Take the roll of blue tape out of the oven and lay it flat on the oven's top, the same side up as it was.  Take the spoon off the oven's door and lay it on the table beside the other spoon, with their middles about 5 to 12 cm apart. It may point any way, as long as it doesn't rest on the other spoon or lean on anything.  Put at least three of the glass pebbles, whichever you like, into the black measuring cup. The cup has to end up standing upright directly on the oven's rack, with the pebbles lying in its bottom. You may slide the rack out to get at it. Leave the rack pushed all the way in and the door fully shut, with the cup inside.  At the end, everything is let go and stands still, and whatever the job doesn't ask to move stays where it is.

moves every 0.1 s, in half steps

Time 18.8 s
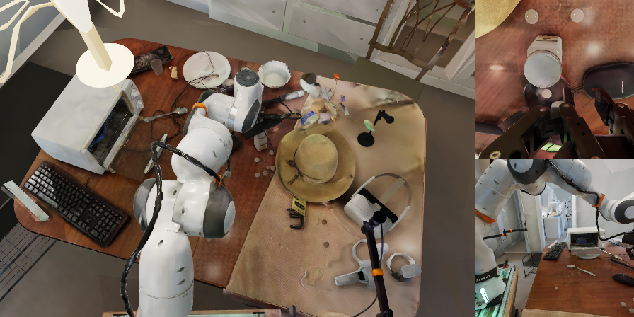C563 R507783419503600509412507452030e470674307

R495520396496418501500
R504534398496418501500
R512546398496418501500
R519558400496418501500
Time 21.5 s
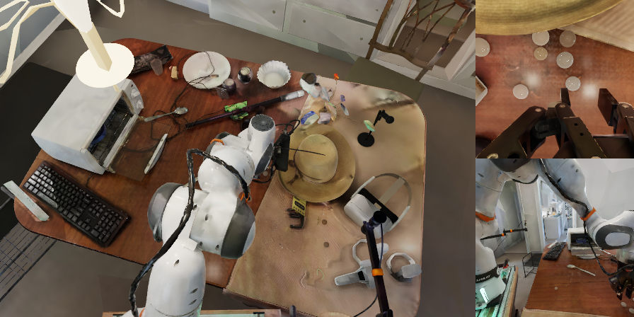C563 R515804386500600500483500401036e480667299

R501568510
R503558512
R504542515
R505530517
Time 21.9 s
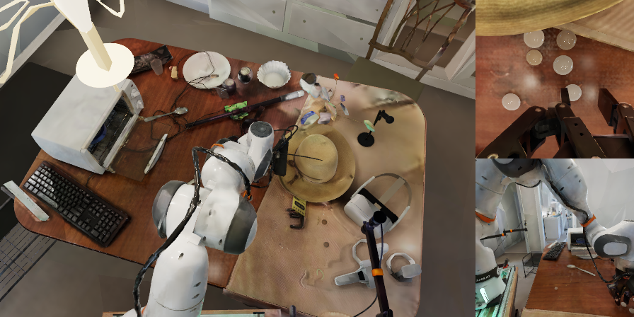C563 R515812385500600499483500401036e481671302

R505522519
R507520519
R506518517
R506516517
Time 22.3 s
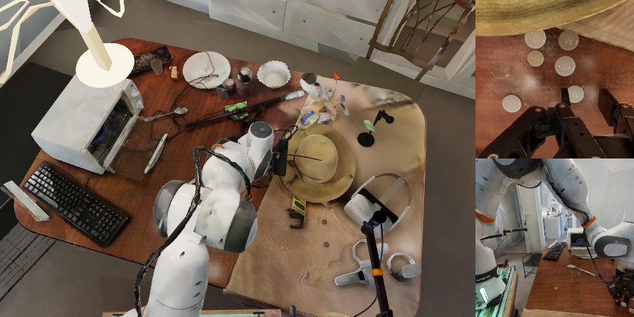C563 R515812386500600500483500401036e481672303

R506516515
R506514515
R506514515
R505514513
R503510510500502500464
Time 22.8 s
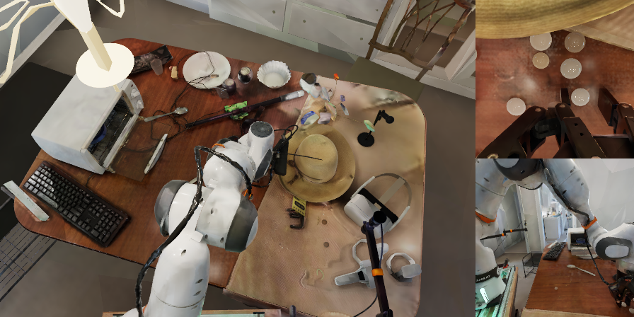C563 R516814387500600500483500401035e481673303

R502506506500502500464
R500500500500500500500
R500500500500500500510
R500500500500500500516
